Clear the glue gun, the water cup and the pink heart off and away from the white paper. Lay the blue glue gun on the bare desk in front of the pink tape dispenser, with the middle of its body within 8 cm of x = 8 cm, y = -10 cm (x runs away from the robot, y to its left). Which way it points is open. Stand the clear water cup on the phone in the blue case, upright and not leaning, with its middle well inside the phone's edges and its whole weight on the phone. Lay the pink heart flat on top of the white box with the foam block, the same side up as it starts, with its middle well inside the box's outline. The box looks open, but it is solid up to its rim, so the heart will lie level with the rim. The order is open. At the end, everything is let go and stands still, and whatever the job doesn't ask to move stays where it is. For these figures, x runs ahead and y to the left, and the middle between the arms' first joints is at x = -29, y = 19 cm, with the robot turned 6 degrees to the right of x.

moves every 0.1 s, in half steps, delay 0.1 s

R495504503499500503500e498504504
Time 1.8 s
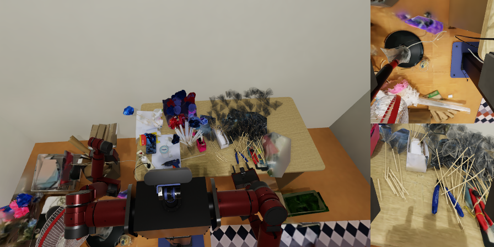C556 R581807378493537593595473518078e589775245 L365806382502600500600498505078e365785337

R482516513497504511500e494516513
R463530524491506521500e486532529
R437542534487506530500e480546546
R407548546487504537500e473556562
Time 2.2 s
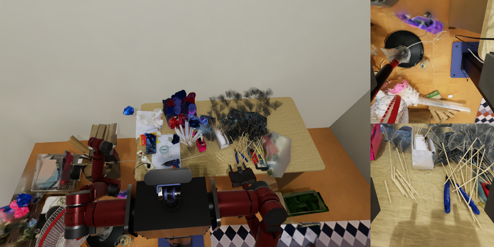C556 R575813381492541591598486515078e587780250 L365806382502600500600498505078e365785337

R378550553483502542500e466562577
R346546553476498543500e460562595
R317536551473490541500e457558610
R298522542471482537500e453550624
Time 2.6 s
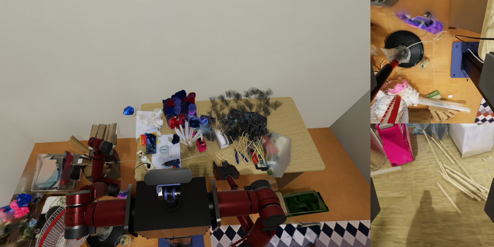C556 R546825391478552583597520514078e579792267 L365806382502600500600498505078e365785337

R287506527469476530500e449538633
R291494509469472518500e446524639
R305482494471468505500e445508642
R333482478473466493500e444492640
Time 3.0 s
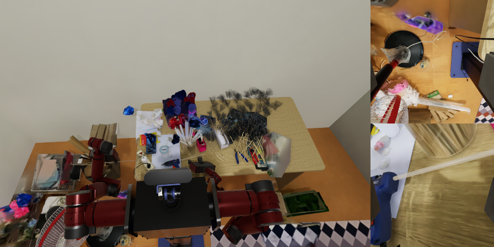C556 R501828394454566560588542522078e568799295 L365806382502600500600498505078e365785337

R367478472478468482500e447478634
R406482469482472473500e450464623
R440482476490478467500e452456610
R473484485494484462500e456450597
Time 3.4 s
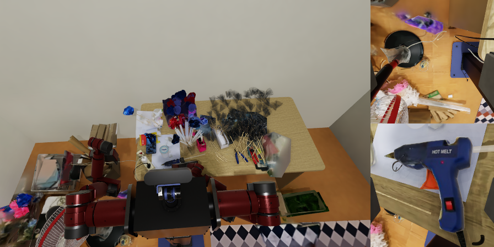C556 R476827385456582535588533534078e557794322 L365806382502600500600498505078e365785337

R495484491497488463500e461448580
R508482502501492465500e468452565
R516484507504496470500e473458550
R515484510505498476500e482468533
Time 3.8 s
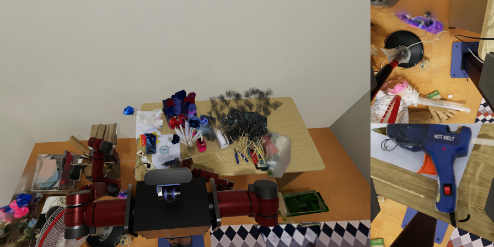C556 R476825383476592529591511540078e550785337 L365806382502600500600498505078e365785337

R510490506502500487500e489480518
R502494503e497494506
hold
hold
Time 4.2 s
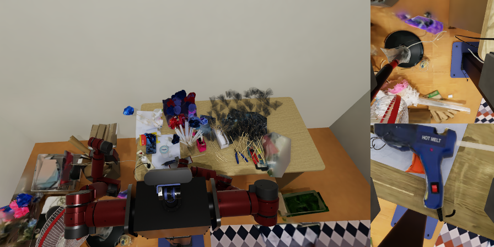C556 R478823384486594531591501540078e548781342 L365806382502600500600498505078e365785337

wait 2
R502512496502498499493
R504524495502498499493
R506530494500498500491
R505528493499498498492
R507528492
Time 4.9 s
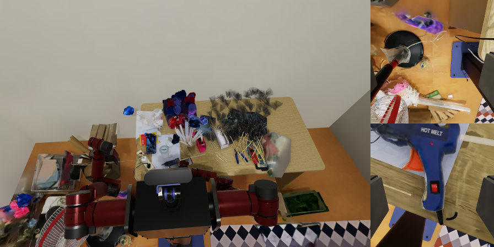C556 R479827383485594531591500542064e549782341 L365806382502600500600498505078e365785337

R505528493
R506526494
R503526498500500500493
R501528502500500500493
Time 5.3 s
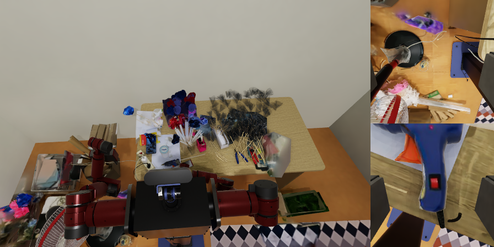C556 R479833382486594531591500542061e551784339 L365806382502600500600498505078e365785337

R501530502500500500490
R501528502500500500492
R503526501
R501524502
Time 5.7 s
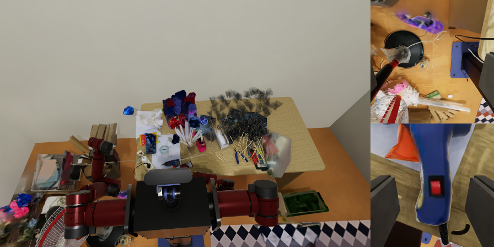C556 R479839382485594531590500543048e552785338 L365806382502600500600498505078e365785337

R501522502
R501518502
R502510499500500500493
R502502499500500500493
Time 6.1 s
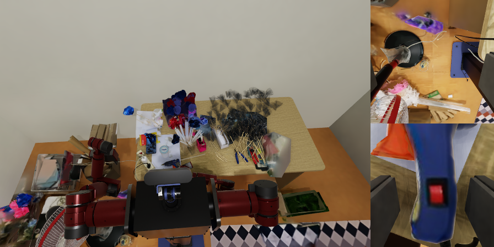C556 R479843383485594531590500543046e552786337 L365806382502600500600498505078e365785337

R500500500500500500486
R500500500500500500486
R500500500500500500486
R500502500500500500486
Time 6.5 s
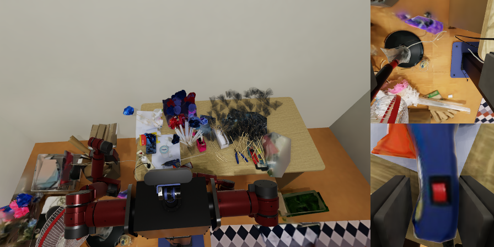C556 R479843383485594531590500543029e552786337 L365806382502600500600498505078e365785337

R500502500500500500486
R500500500500500500493
R502500499500500500493
R502466499500500500493
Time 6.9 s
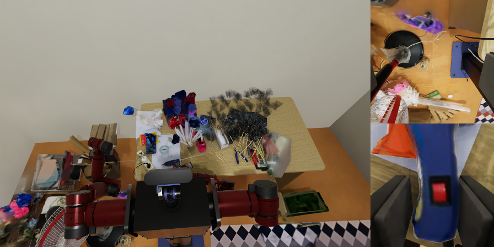C556 R479843383485594531590500543029e552786337 L365806382502600500600498505078e365785337

R500430500
R495454503
R495488503
hold
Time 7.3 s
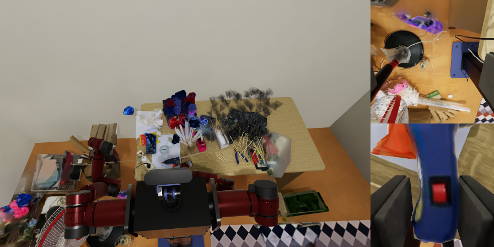C556 R479834383485594531590500543029e552785339 L365806382502600500600498505078e365785337

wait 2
R518504503497500499490e512508498
R569514516492500502490e551528489
R632524530491502505490e598548474
R687524541495506503490e627554455
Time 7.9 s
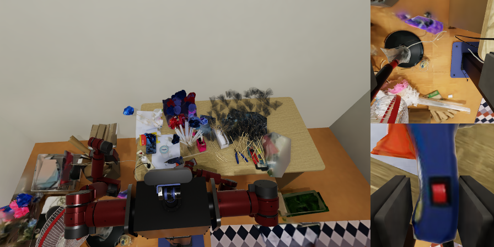C556 R489835385484594528590503544029e559788337 L365806382502600500600498505078e365785337

R716516543502508499490e631546443
R702504532507510496490e615530443
R638500516504508495490e575514462
R555502503e529504486
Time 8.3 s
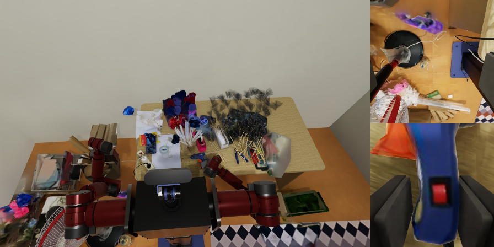C556 R529837393486594531592501539029e582796327 L365806382502600500600498505078e365785337

R512500500
hold
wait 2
R500512500
R500524500
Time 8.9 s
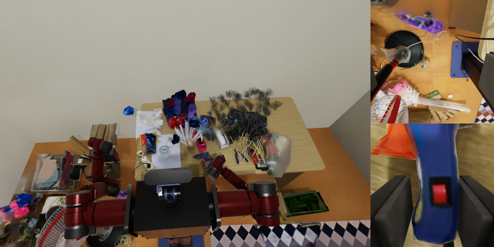C556 R533837394486594531592500539029e585797326 L365806382502600500600498505078e365785337

R502530499
R502524499e520496502
R501514497e521494509
R505508501
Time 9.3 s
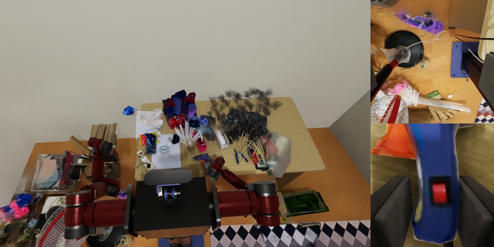C556 R533842393486594531592501539029e587797325 L365806382502600500600498505078e365785337

R503504501500500500519
R500502500500500500519
R500502500500500500509
hold
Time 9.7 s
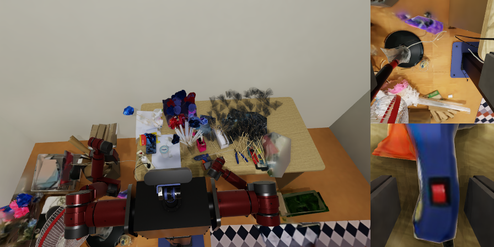C556 R534843394486594531592500539047e589796326 L365806382502600500600498505078e365785337

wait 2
R501454495
R503406489
R497438499
R494484506
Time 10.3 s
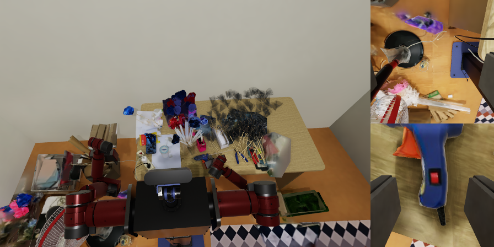C556 R534833392487594531592500539047e587795328 L365806382502600500600498505078e365785338

R500498500
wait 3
L505502501e504502500
L524510505500504504500e520506498
L546518508503510510500e538512494
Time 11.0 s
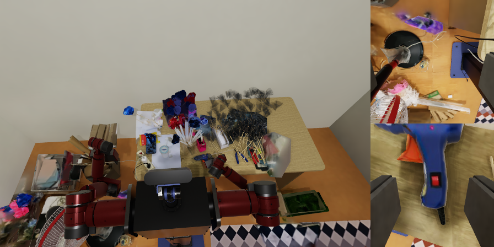C556 R534831393486594531592500539047e587795329 L366806383501600500600499504078e367785337

L567522512506514510500e554516490
L587520515510518513500e569516488
L601512516514520513500e579514485
L611500517518522511500e583510480
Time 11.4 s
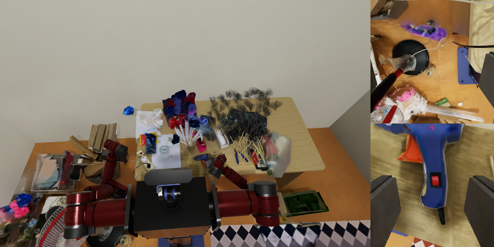C556 R534831392486594531592500539047e587795329 L381810386491599507599509494078e379788335

L617486516524522509500e585506479
L614472513527518507500e581502477
L603462510525516504500e574496481
L588458509522514501500e564492482
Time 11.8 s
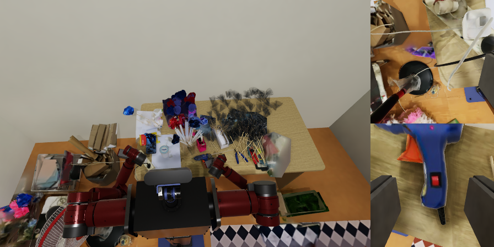C556 R534831392486594531592500539047e587795329 L405806390486595527597519483078e395789331

L567464505518510499500e548492487
L540476502512506500500e527496491
L513492499e510498497
hold
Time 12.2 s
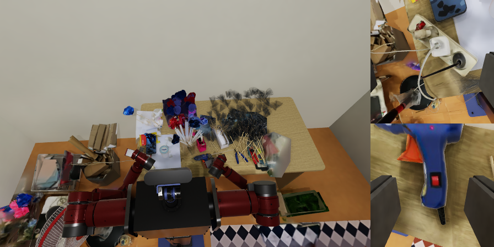C556 R534831392486594531592500539047e587795329 L416799391487591539595522480078e404788329

hold
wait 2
L507502505502500499500e502500499
L525512520507498496500e501504495
L547524538514496492500e499506489
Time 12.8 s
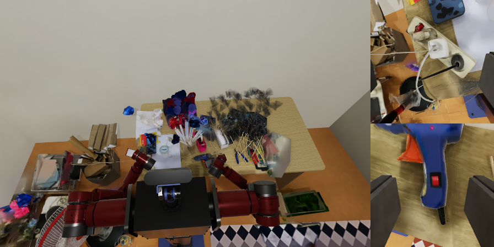C556 R534831392486594531592500539047e587795329 L418800393488591541596521480078e404788328

L564536544516496488500e498510485
L578544543516496484500e497510483
L585550536515498482500e497512483
L587552527512498481500e498512480
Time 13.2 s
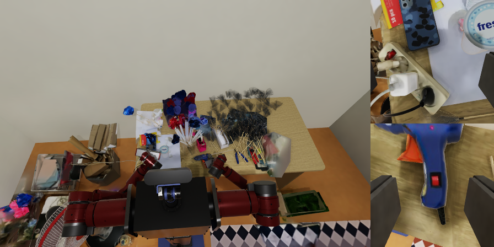C556 R534831392486594531592500539047e587795329 L434807403497585552598513485078e404790325

L580550514510500481500e499510482
L564542507507502484500e498508485
L537528500502500492500e499504494
L511510499e500500500
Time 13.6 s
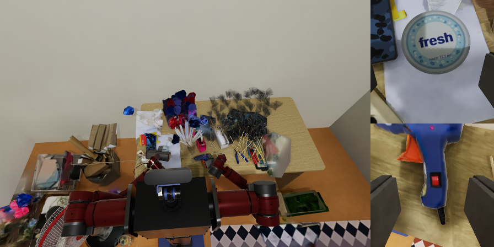C556 R534831392486594531592500539047e587795329 L450817406508581558599501486078e404792322

hold
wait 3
L501512506
L503522510503500498500
L501524511
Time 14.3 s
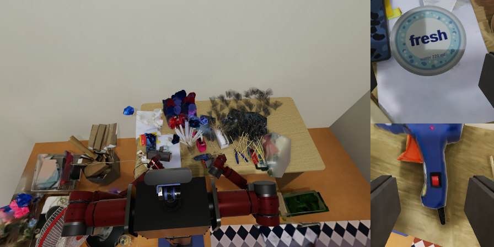C556 R534831392486594531592500539047e587795329 L451819407509580559599500486078e403792322

L499528510503500501500
L500526512504500500500e503506485
L500524509e506506483
L501522511511498499500
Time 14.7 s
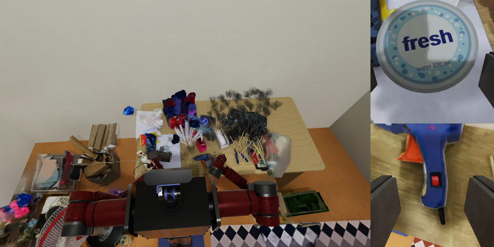C556 R534831392486594531592500539047e587795329 L451824410509578561599500485078e402793320

L502518520520498498500
L502520515517500497500
L502518515517500497500
L499518514516500500500e497510474
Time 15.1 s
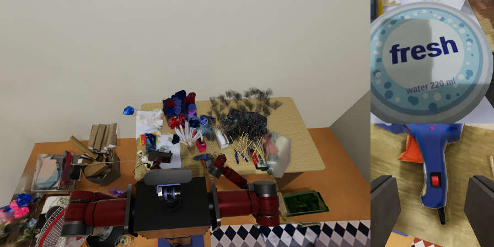C556 R534831392486594531592500539047e587795329 L452827414511569571599499486078e399796317

L501516513515500498500e503508473
L500514509510500497500
L497508502504500500495
L497502499501500502495
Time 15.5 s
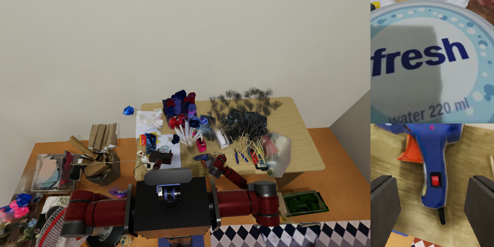C556 R534831392486594531592500539047e587795329 L452830417512562578599499486076e398797313

L502502499500500500493
L502500499500500500493
L500500500500500500493
L500500500500500500493
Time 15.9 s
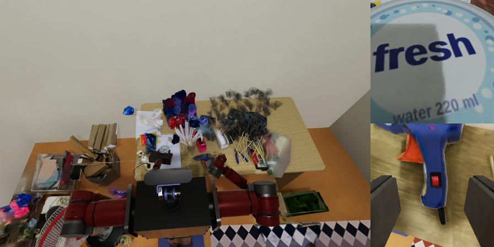C556 R534831392486594531592500539047e587795329 L452830417511562578599500486065e398797313

L500500500500500500493
L502500499500500500493
L502500499500500500493
L500500500500500500493
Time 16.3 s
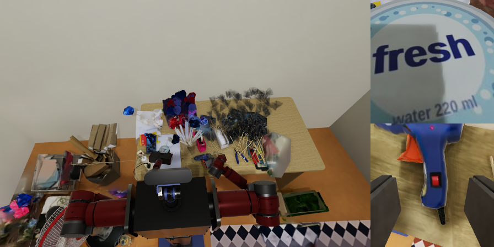C556 R534831392486594531592500539047e587795329 L452830417511562578599500486057e398797313

L500500500500500500495
L500500500499500498495
L500464500499500498507
L500428500
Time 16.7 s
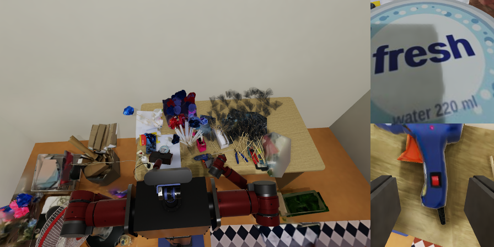C556 R534831392486594531592500539047e587795329 L452830416512562578599499486056e398797313

L505450501e521494497
L505486501e514498492
hold
hold
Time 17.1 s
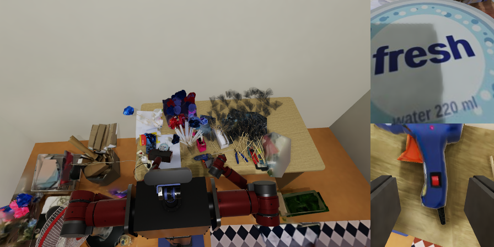C556 R534831392486594531592500539047e587795329 L452821416512562578599499486056e401796313

hold
L465506523499496503500e485500511
L389508572499488503500e456500536
L331494608501482502500e434494554
L354482588503484501500e442492544
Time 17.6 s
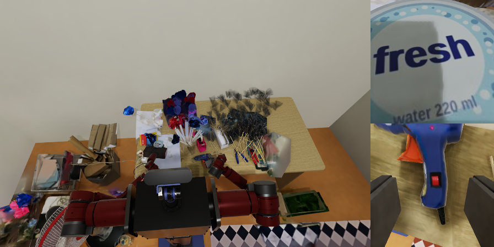C556 R534831392486594531592500539047e587795329 L437823426507563577600500491056e396796317

L437484538503494501500e474496519
L489494509
hold
hold
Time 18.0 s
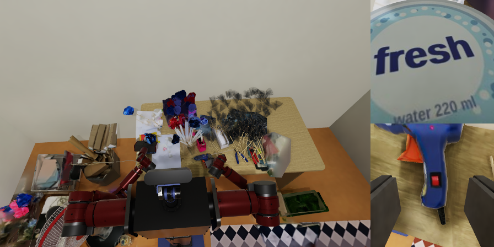C556 R534831392486594531592500539047e587795329 L424821434503562578600500496057e390795322

hold
L498512501
L498524501
L497526499
L499518498
L499510498
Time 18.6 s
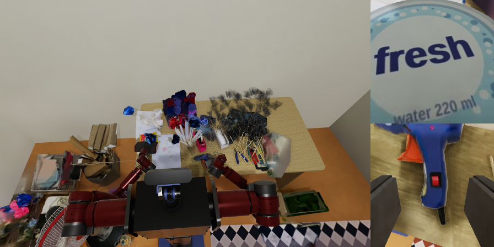C556 R534831392486594531592500539047e587795329 L424824435503562579600500496057e390796321

L499504498500498500522
L500502500500498500523
L500502500500500500508
hold
